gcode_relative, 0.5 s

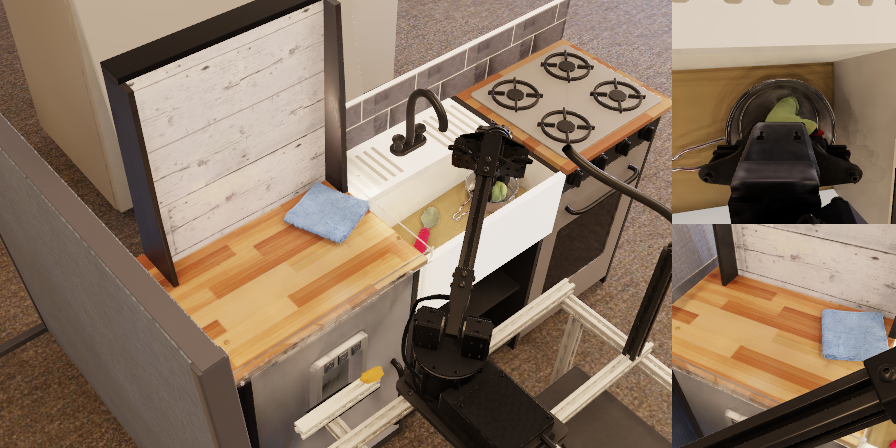R 295 -406 67, 15 -20 -97, -5 -98 20, 25. Camera -443 537 1134, 56 -44 -71, -62 -79 0

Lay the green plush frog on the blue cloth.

G91 G1 X-5.9 Y8.4 Z39.0 A0.2 B0.1 C-0.1 S0.0
